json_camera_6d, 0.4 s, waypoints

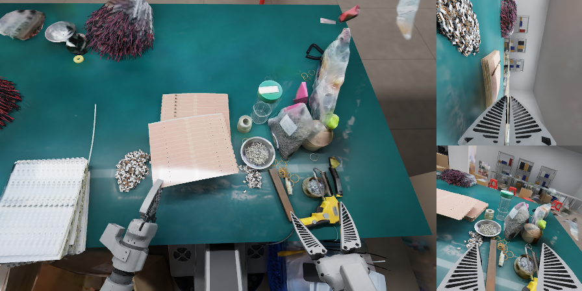R 270 181 528, -5 -69 72, 95 -25 -17, 119. L -188 123 615, 28 -88 38, -2 -40 -91, 3. Camera 728, 2 -37 -93
{"right": {"position": [0.270, 0.181, 0.528], "rotation": [-0.302, -0.675, -0.673, 0.952, -0.252, -0.174], "gripper": 0.119}, "left": {"position": [-0.188, 0.123, 0.615], "rotation": [-0.961, -0.246, 0.126, -0.016, -0.404, -0.914], "gripper": 0.003}}

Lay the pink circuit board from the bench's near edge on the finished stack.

{"right": {"position": [0.270, 0.181, 0.528], "rotation": [-0.302, -0.675, -0.673, 0.952, -0.252, -0.174], "gripper": 0.119}, "left": {"position": [-0.174, 0.039, 0.659], "rotation": [-0.989, -0.113, 0.092, -0.037, -0.416, -0.908], "gripper": 0.000}}
